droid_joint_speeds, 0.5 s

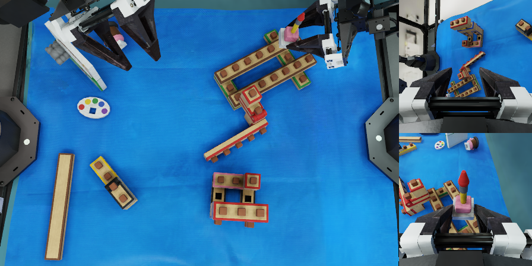R joints -63 -8 56 -88 -51 48, 199 -188 120, 3 89 -46, 100 -3 0, 37. L joints 33 -5 1 131 -90 -48, 53 99 324, -60 -46 -65, -1 82 -57, 51. Camera -163 15 770, 23 -1 -97, 0 -100 1

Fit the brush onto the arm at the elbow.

[0.32, 0.03, -0.23, -0.28, -0.10, 0.26, 1.00, 0.00, 0.00, 0.00, 0.00, 0.00, 0.00, 0.18]
